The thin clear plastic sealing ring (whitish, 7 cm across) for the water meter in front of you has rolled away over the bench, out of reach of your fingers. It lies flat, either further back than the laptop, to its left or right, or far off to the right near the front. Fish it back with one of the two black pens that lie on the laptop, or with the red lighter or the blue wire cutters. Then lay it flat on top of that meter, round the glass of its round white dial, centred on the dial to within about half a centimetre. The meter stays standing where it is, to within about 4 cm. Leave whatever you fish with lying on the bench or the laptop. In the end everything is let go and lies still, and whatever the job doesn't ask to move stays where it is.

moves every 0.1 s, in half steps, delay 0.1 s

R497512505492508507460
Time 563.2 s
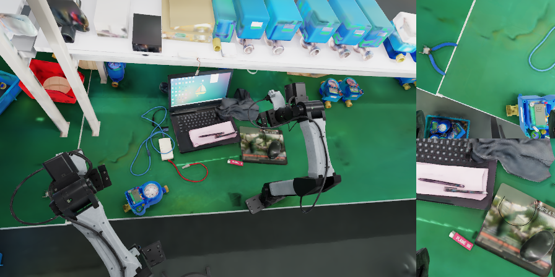C561 R595697383479589540590501543098 L432694306477587544590501544098

R494524509485514511460
R489540514476524519460
R484546517470532524471
R482548519470538528482
R479546520469540530500
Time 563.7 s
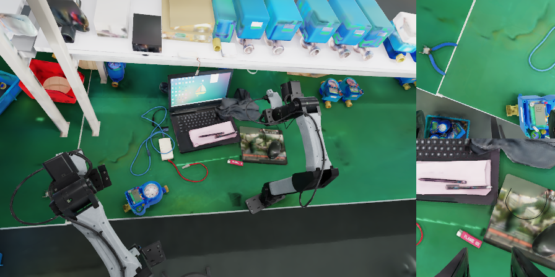C561 R593705385477593530594513531031 L432694306477587544590501544098

R479544520467542530500
R479544520467542530500
R477544520466542528500
R477544520466544526500
R477544520466544526500
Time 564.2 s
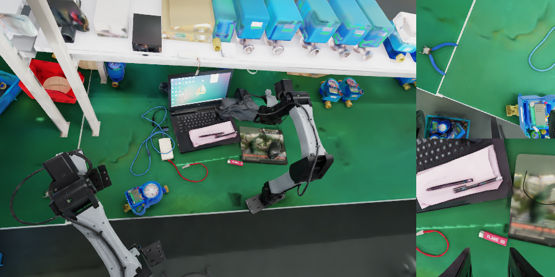C561 R591715389470594516595530502031 L432694306477587544590501544098

R479544520464544525500
R480544518465544523500
R479544520465544521500
R477542520463544521500
R479542520463546521500
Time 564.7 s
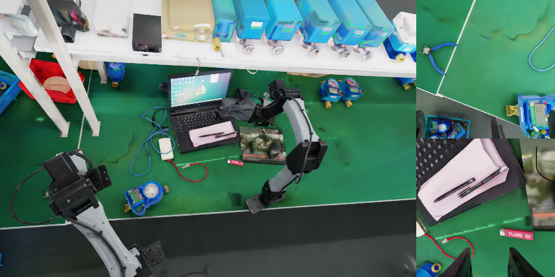C561 R588725392463593503589536471031 L432694306477587544590501544098

R479542520461546519500
R479540520462546517500
R477540520462544517500
R479536524462546515500
R478534526464546515500
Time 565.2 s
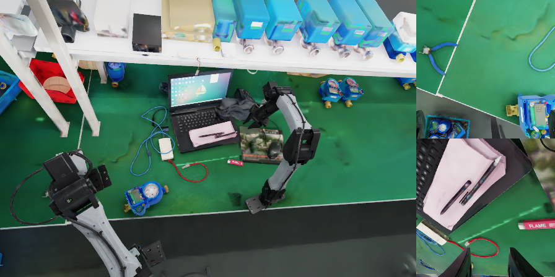C561 R584735394456589489575530441031 L432694306477587544590501544098

R480532528465546513500
R479530530465544513500
R479530532465544511500
R477532532465544511500
R477534534463544511500
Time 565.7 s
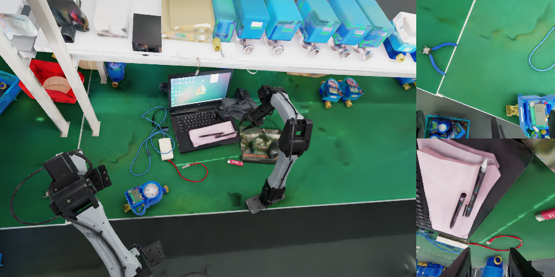C561 R581745397449583479556513418031 L432694306477587544590501544098

R481534531469540510500
R486532528476532507500
R489524522482526507500
R490522518487520505500
R492516517491516506500
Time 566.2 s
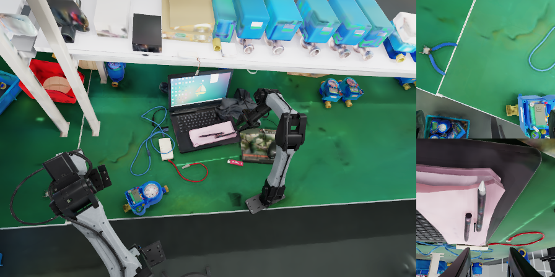C561 R579753400443579475541501409031 L432694306477587544590501544098

R493514513493512505500
R496516509495510505500
R496518507495508505500
R498520502495506505500
R500522502495506503500
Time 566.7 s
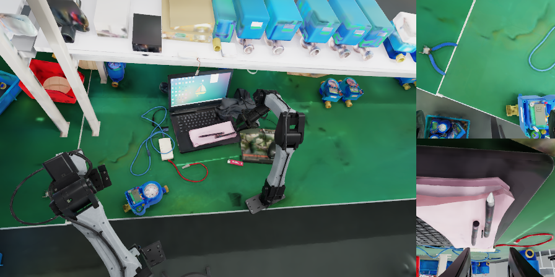C561 R578756401442578476538500408031 L432694306477587544590501544098

R500516502495506503500
R500512502495506503500
R500508502495504503500
R500506502495504503500
R500506502495504503500
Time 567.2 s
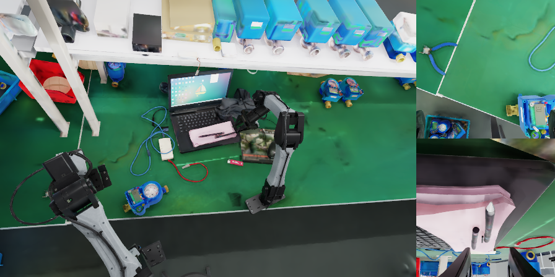C561 R578757401442578476538500407031 L432694306477587544590501544098

R499504504497504504500
R499502504497504504500
hold
hold
hold
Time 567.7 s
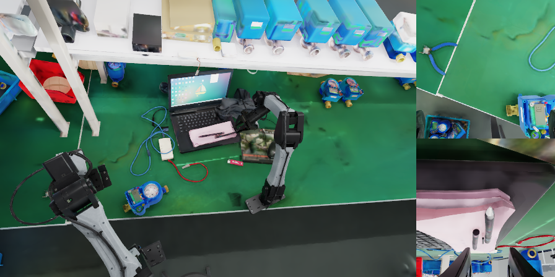C561 R578758401440577475536498407031 L432694306477587544590501544098

hold
hold
hold
R498514500
R496524497
R496530491
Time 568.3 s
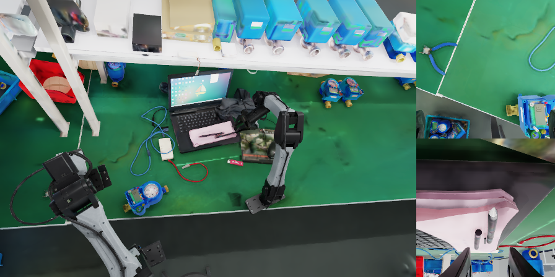C561 R578759402440577478536501407031 L432694306477587544590501544098

R497524483
R497520485
R496520489
R496522489
R496522489
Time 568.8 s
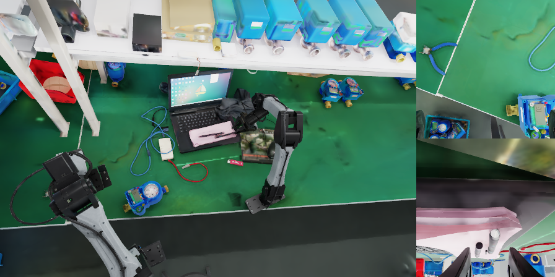C561 R578763402440577477535500406031 L432694306477587544590501544098

R497522487
R496522489
R497516487
R496512489
R496508489
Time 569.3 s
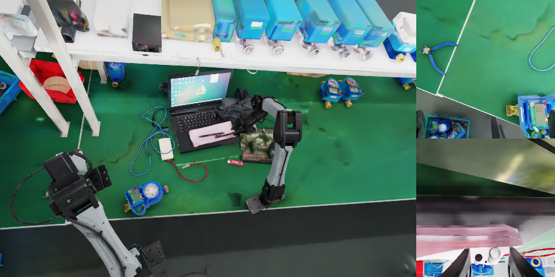C561 R578765402440577477535500406031 L432694306477587544590501544098

R498508489
R496508489
R496508489
R498506489
R502506492
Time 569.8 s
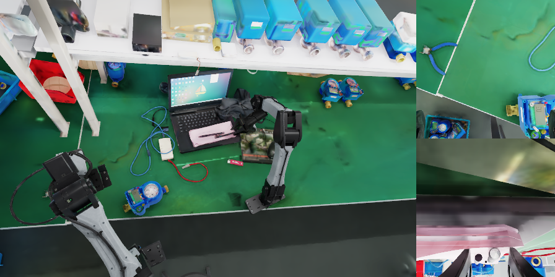C561 R577765401439576477535500406031 L432694306477587544590501544098

R504506493
R503506495
R503506495
R505506497
R503504496
R503504496
R503504496
R503504496
R503504496
R503504496498500498470
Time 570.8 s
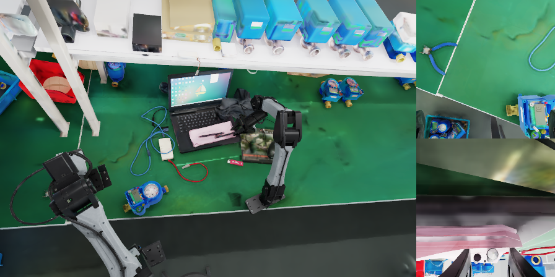C561 R577765401439575477535500406031 L432694306477587544590501544098

R503504496498500498470
R505506497499498496490
R507504497499498496494
R504504499501498496494
R504504499501498496494
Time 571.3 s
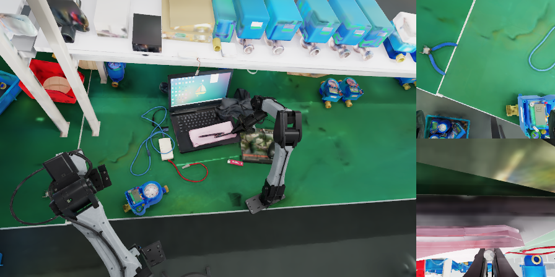C561 R577766401438575477535500406007 L432694306477587544590501544098

R504504499
R504504499
R504504499
R504504499
R504504499
R504504499
R504504499
R504504499
R506470499
R506436501503498496494
R515416517523494497494
R512396550550490504494
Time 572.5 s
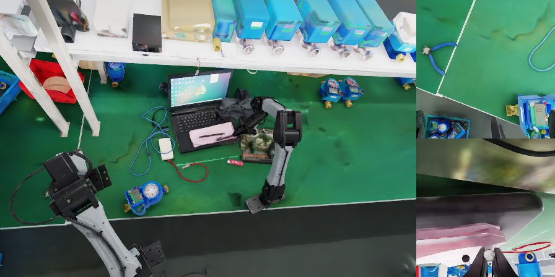C561 R580764397444577470536491407007 L432694306477587544590501544098

R514390558566486508494
R514394562571482511494
R519406557569482510494
R519418545563482509494
R521420537560480506494
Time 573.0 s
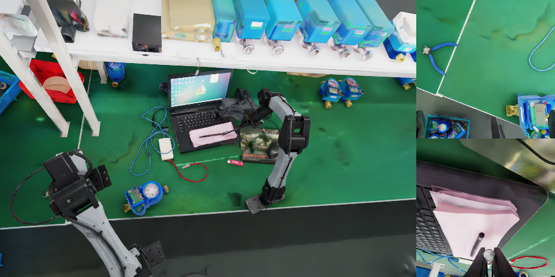C561 R585754404449586493546520414007 L432694306477587544590501544098

R519418537560480504494
R521414537563478501494
R521414535563478501494
R524414534562478497494
R524416534562480495494
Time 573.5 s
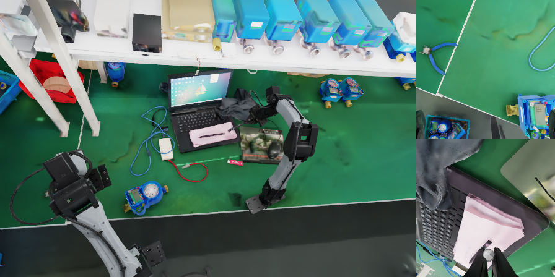C561 R592747410455588515557542430007 L432694306477587544590501544098

R524418534561480492494
R526418534559480490494
R525420538558480488494
R524422540558480486494
R522426541559480484494
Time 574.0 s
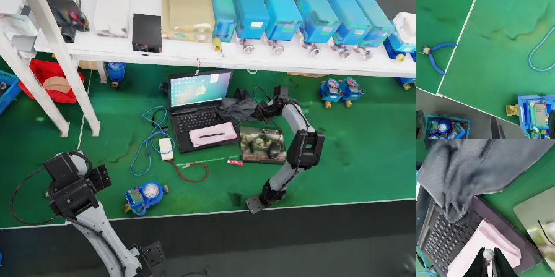C561 R599740417464585539569553451007 L432694306477587544590501544098

R522426541557480481494
R522430543555480481494
R521430545555482479494
R520434549556482477494
R520436551554482476494
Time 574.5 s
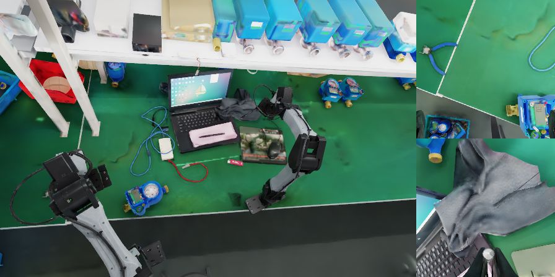C561 R605737427474574561581551473007 L432694306477587544590501544098

R519440557552484476494
R518444561552484474494
R515456566550486474494
R514476570545488472494
R513492574541488472494
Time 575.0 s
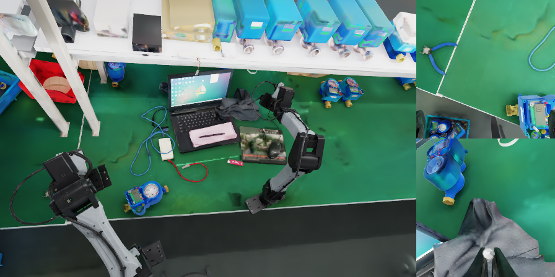C561 R610731441484554583591540491007 L432694306477587544590501544098

R510494578539490471494
R506492579539490471494
R504490580536492473494
R505482585538494473494
R506468591542494474494
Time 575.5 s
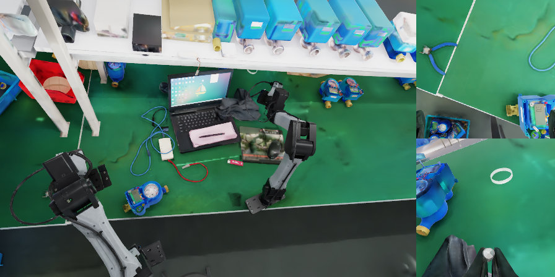C561 R615740457494538592597524496007 L432694306477587544590501544098

R504456597544496474494
R502454590542496476494
R494454566532494482494
R490452557528492483494
R488444557530492486494
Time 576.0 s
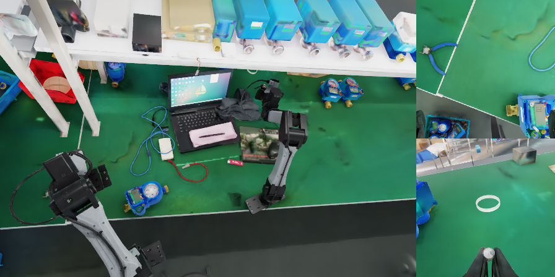C561 R620743470503523597599511495007 L432694306477587544590501544098

R486442556531490488494
R484448548527490489494
R483450541522490490494
R482444537522490490494
R481440535524488493494
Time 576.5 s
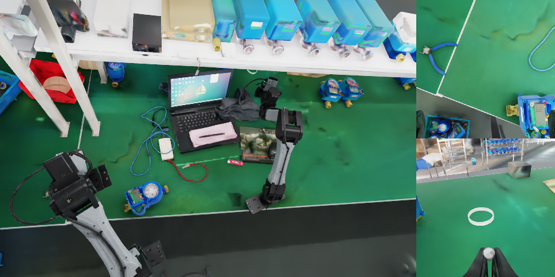C561 R621744477507514599600505493007 L432694306477587544590501544098

R481440533524488493494
R479444532522488494494
R481446533522488494494
R478442526520488494494
R477442520517488495494
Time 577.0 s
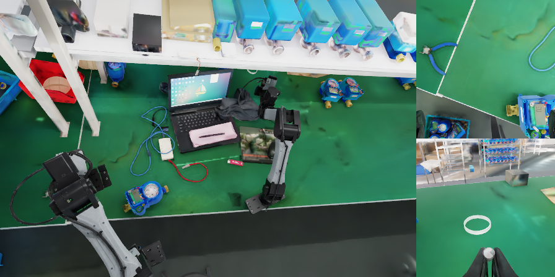C561 R622745481508510599600502492007 L432694306477587544590501544098

R476438517517486497494
R476438517517486497494
R476438517517486497494
R476440517517486497494
R477450514513486499494
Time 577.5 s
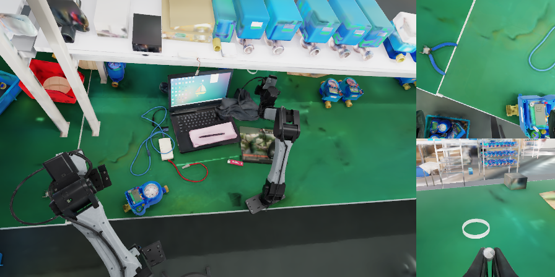C561 R622741482508505600600501492007 L432694306477587544590501544098

R478470508506488499494
R483482503504492499494
R490486500502494498494
R496488499
R500488500
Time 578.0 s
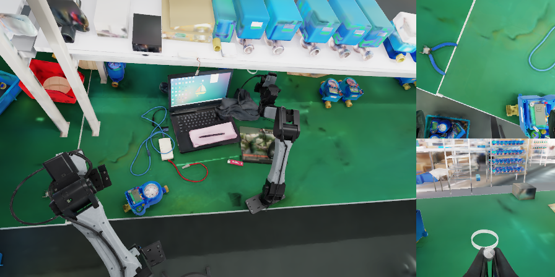C561 R619739483502503600600501498007 L432694306477587544590501544098

R502488500
R504488501
R504490501
R504490499
R504492499
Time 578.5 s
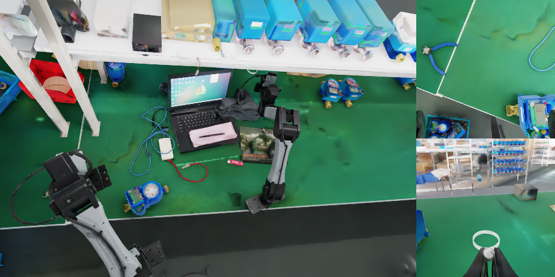C561 R619738483502503600600501498007 L432694306477587544590501544098

R502492498
R504492499
R502492498
R502492498
R502492498
R502494498
R502496498
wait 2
R502504500
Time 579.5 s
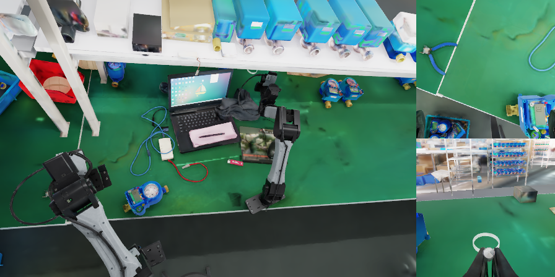C561 R619737483502502600600501498007 L432694306477587544590501544098

R502504500
R500510518500500500506
R500514539
R499524565502500500500
R500560580
R498596577491500502500
R498598569491500502500
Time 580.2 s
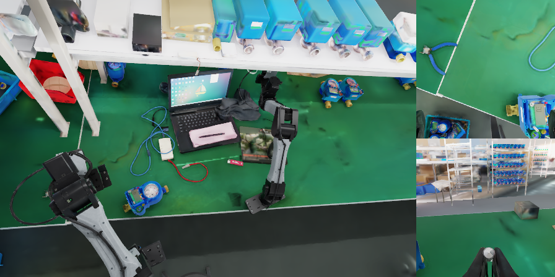C561 R619732495502496600600501498007 L432694306477587544590501544098

R497584565494500501500
R496572558494500501500
R495572554494500501500
R495584544490500500500
R495596536487500501500
